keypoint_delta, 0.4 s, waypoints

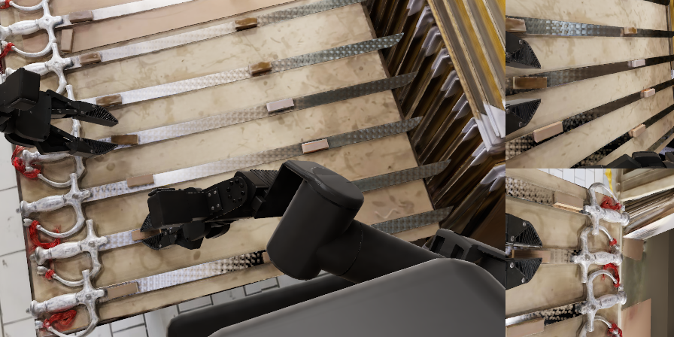R -170 774 91, -72 67 -17, -23 -1 97, 15. L -245 753 252, 72 69 4, 5 0 -100, 39. Camera 802, 0 97 25, 100 0 0

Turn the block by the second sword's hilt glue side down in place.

R500501501507500474495501523 L504513500501500498499501507
